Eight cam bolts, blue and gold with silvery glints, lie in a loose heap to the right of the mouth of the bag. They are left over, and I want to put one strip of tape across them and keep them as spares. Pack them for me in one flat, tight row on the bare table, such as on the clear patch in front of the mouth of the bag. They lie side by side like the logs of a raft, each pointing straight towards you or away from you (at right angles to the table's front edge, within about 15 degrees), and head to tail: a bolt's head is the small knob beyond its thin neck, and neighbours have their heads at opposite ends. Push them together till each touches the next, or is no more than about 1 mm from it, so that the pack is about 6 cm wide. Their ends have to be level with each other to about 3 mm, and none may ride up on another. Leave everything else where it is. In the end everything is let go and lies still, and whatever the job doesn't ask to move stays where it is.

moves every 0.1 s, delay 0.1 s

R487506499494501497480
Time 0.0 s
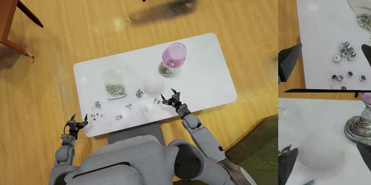C582 R550759291461556573588500547089e608666167 L389762252504558582600498496088e401673113

R473511499487502495481
R459507501487502496485
R459506503489501496495
R463507502490501497500
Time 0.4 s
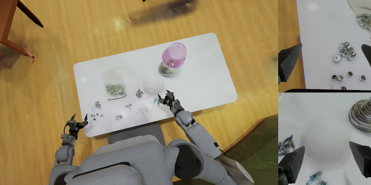C582 R542765290469571563590501543070e608673172 L389762252504558582600498496088e401673113

R464508503490502497500
R462510502489502497500e486538534
R463508503490501498500e500524551
R465510503490500496500
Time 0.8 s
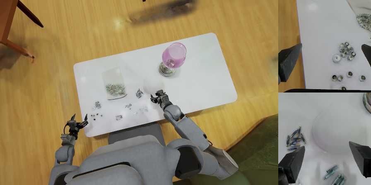C582 R529770289475583551592503539070e603686184 L389762252504558582600498496088e401673113

R467514502489500494500
R469513503491499495500
R470514505491500495500
R469517502488501494500e478512569
